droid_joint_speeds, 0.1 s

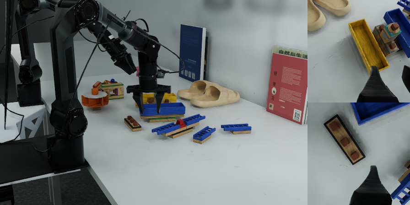R joints 15 92 -57 7 51 -41, 293 -202 81, 13 8 -99, 79 -61 6, 48. L joints -32 88 -61 -19 25 20, 340 51 157, 48 -47 -74, -65 -76 5, 38. Camera -200 -1169 451, 44 84 -30, 89 -46 1

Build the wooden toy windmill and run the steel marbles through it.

[0.23, 0.03, -0.09, -0.03, 0.20, -0.43, 0.52, 0.00, 0.00, 0.00, 0.00, 0.00, 0.00, 0.62]
